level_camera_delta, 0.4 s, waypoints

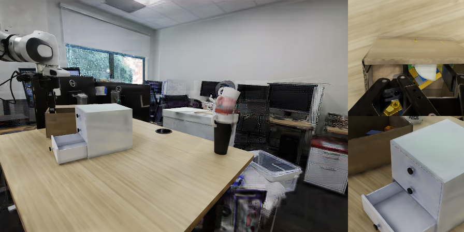R -564 175 780, -3 100 4, -55 -6 83, 51. Camera 277, 1 21 98, 100 -5 0

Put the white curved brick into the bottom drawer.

R500499498500500500499
